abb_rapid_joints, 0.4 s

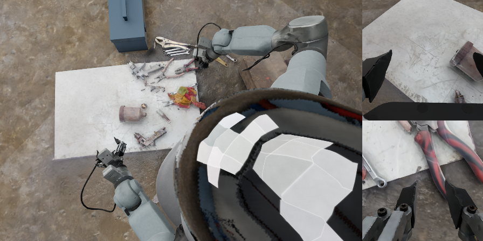R joints -40 32 -30 69 48 -28 -17, 380 -416 69, 23 16 -96, 46 -89 -4, 32. L joints 89 -74 -28 -114 -14 27 0, 412 214 262, 80 -13 -59, -15 -99 2, 92. Camera 126 29 1219, 11 -12 -99, -75 -66 0
T_ROB_R: MoveAbsJ [-40.1,32.0,-29.6,69.2,48.2,-28.3,-16.9], vmax, fine, tool0;
T_ROB_R: g_MoveTo 31.5;
T_ROB_L: MoveAbsJ [88.8,-74.1,-27.7,-114.1,-14.0,27.1,-0.1], vmax, fine, tool0;
T_ROB_L: g_MoveTo 92.2;

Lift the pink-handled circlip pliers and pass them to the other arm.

T_ROB_R: MoveAbsJ [-36.7,36.1,-31.9,67.5,42.0,-23.3,-19.9], vmax, fine, tool0;
T_ROB_R: g_MoveTo 32.0;
